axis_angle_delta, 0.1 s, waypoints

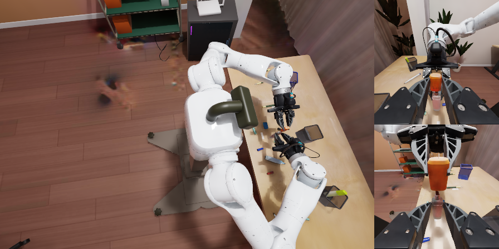R 367 -3 162, -2 86 -50, 100 1 -2, 24. L 370 15 237, 1 -94 -35, -100 -2 0, 24. Camera -130 -199 1060, 4 33 -94, 99 -13 0

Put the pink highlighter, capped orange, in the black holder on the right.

right position: 0.0 -0.1 -0.1; rotation: -0.15 -0.98 0.11 0.6; gripper: 0.0
left position: 0.0 0.0 -0.8; rotation: 0.73 -0.57 -0.37 0.9; gripper: 0.0
